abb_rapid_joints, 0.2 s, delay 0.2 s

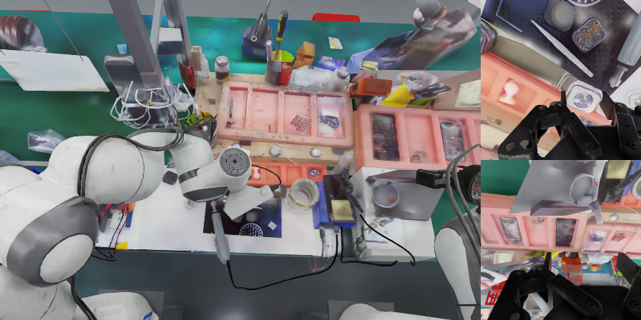R joints -5 -64 -7 -161 -4 128 -10, 349 -410 409, 50 -2 -87, -1 100 -3, 88. L joints 15 18 -49 -141 44 150 -104, 395 72 72, 12 7 -99, -53 85 -1, 50. Camera 74 35 1075, 39 0 -92, 4 -100 2
T_ROB_R: MoveAbsJ [-5.1,-63.7,-6.6,-161.1,-4.2,127.7,-9.8], vmax, fine, tool0;
T_ROB_R: g_MoveTo 87.6;
T_ROB_L: MoveAbsJ [14.7,18.2,-48.5,-140.6,44.1,150.5,-104.1], vmax, fine, tool0;
T_ROB_L: g_MoveTo 50.4;

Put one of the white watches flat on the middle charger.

T_ROB_L: MoveAbsJ [5.2,34.9,-48.6,-115.0,45.1,136.4,-79.6], vmax, fine, tool0;
T_ROB_L: g_MoveTo 10.6;
